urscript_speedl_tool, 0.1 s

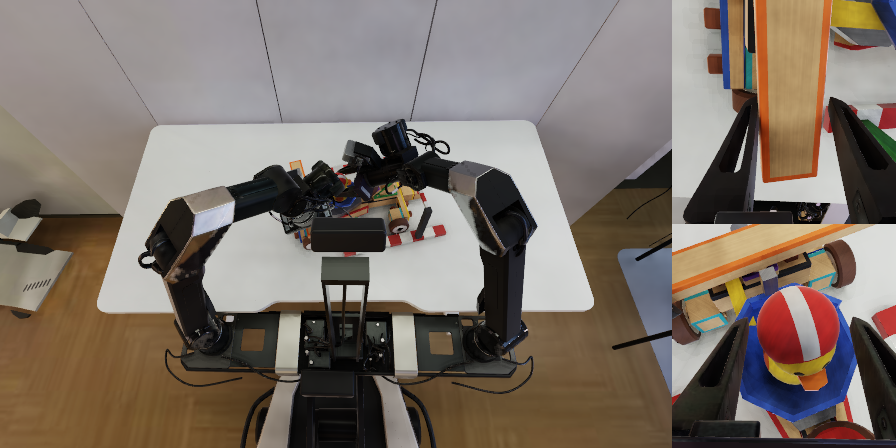R -5 729 504, -82 55 15, 19 1 98, 62. L -71 757 411, 11 95 31, 95 -19 25, 41. Camera 859, -2 88 47, 100 2 0

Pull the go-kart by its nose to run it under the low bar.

speedl(in_tool([-0.004, 0.003, -0.003, 0.00, 0.00, 0.00]), a=5) # right
rq_move(90) # right
speedl(in_tool([0.000, 0.000, 0.000, 0.00, 0.00, 0.00]), a=5) # left
rq_move(145) # left
